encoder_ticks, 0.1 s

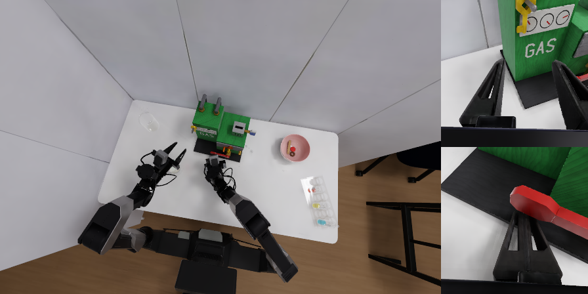R joints 48 142 -78 -40 -25 10, 446 58 25, 85 32 -42, 35 -94 0, 0. L joints -13 102 -32 -62 -11 2, 419 195 189, 89 -42 -16, -43 -90 0, 50. Camera 235 -16 952, 27 4 -96, 16 -99 0
2596,3667,1164,1597,1761,2165,0,1896,3213,1683,1340,1920,2067,50

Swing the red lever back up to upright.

2596,3663,1159,1607,1763,2163,0,1896,3213,1683,1340,1920,2067,50
